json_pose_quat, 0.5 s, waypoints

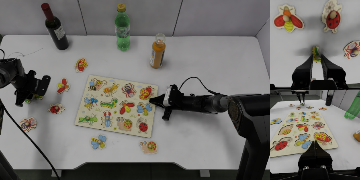R 361 -78 17, 24 85 -46, 96 -27 0, 0. L 376 405 19, 1 7 -100, -99 16 0, 24. Camera 9 -3 847, 44 0 -90, 1 -100 1
{"right": {"position": [0.361, -0.078, 0.017], "rotation": [0.314, -0.681, -0.518, -0.412], "gripper": 0.000}, "left": {"position": [0.376, 0.405, 0.019], "rotation": [0.029, -0.648, 0.761, 0.023], "gripper": 0.024}}

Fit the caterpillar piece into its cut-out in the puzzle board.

{"right": {"position": [0.359, -0.081, 0.010], "rotation": [0.309, -0.688, -0.520, -0.401]}, "left": {"position": [0.375, 0.405, 0.032], "rotation": [0.026, -0.650, 0.760, 0.022], "gripper": 0.000}}
